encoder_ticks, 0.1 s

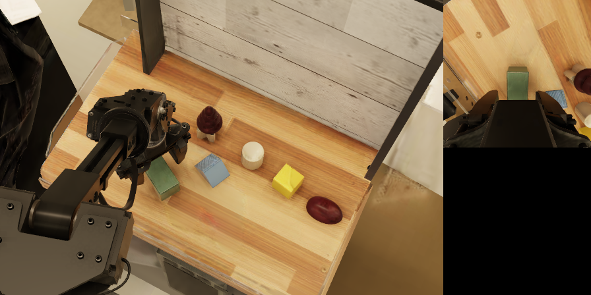R joints 17 6 39 2 45 -45, 239 76 53, -1 0 -100, 88 -48 -1, 45. Camera 6 -139 864, 33 17 -93, 47 -88 0
2240,2116,2496,2067,2563,1530,45

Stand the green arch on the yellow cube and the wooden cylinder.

2242,2128,2504,2066,2547,1539,47
